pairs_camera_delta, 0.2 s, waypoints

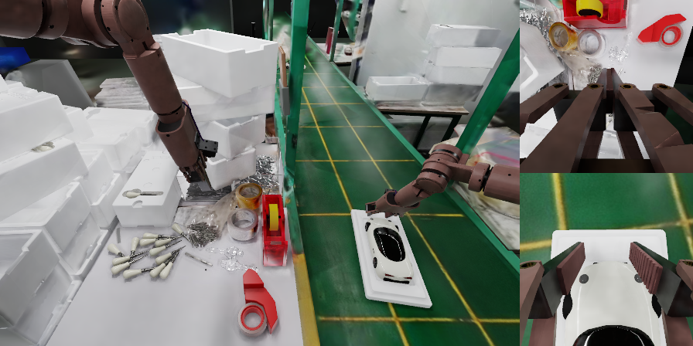R 405 140 849, 9 36 93, 99 9 -13, 50. L -121 25 544, 11 63 77, 5 77 -64, 0. Base. Camera 675, 0 -79 -61

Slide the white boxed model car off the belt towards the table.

R: position x=-2 y=+8 z=-10 rotation rx=-0.9 ry=+0.4 rz=+0.3 grip=+1 | L: rotation rx=+0.0 ry=+0.1 rz=+0.0 | base forward=+0 left=+0 turn_left=+0.0
